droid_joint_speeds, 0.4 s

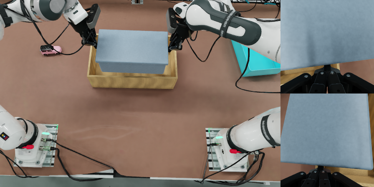R joints 26 -9 7 -126 27 116 -69, 376 -165 308, -20 38 -91, 98 2 -20, 0. L joints -36 -7 7 -123 -27 113 74, 386 183 309, -24 -36 -90, -97 11 22, 0. Camera -165 -22 1134, 36 -1 -93, 2 -100 2

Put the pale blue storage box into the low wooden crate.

[-0.04, 0.42, -0.04, 0.16, -0.01, 0.17, -0.23, 1.00, 0.06, 0.39, 0.01, 0.12, -0.11, 0.20, 0.18, 1.00]
